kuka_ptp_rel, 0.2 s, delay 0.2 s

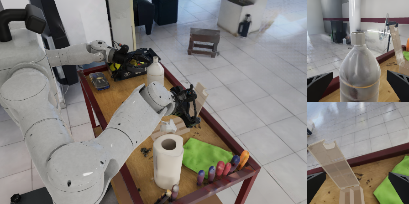R joints 3 -7 -12 -123 125 9 -37, 498 -238 204, 79 20 -58, -4 -93 -38, 89. L joints 95 -46 -88 -102 -39 8 -34, 496 192 152, 73 -67 -14, -68 -73 0, 90. Camera 81 -784 810, 33 69 -65, 90 -43 0

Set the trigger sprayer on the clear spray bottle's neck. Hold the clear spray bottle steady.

R: PTP_REL {A1 -0.89, A2 -5.91, A3 -0.64, A4 0.17, A5 5.88, A6 -2.33, A7 -8.16}
